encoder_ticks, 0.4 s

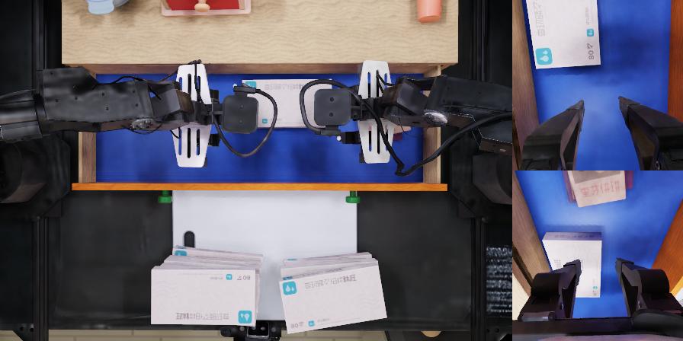R joints -18 -11 40 8 40 -23, 86 -141 95, 0 34 -94, -100 -1 0, 35. L joints 13 3 25 -5 43 16, 80 75 95, 0 -34 -94, -100 1 -1, 35. Camera 1 -3 755, -1 1 -100, 0 -100 -1
1841,1928,2503,2140,2509,1781,35,2200,2079,2330,1989,2533,2235,35

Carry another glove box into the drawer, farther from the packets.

1990,1928,2453,2062,2553,1983,34,2083,1982,2389,2051,2577,2069,34
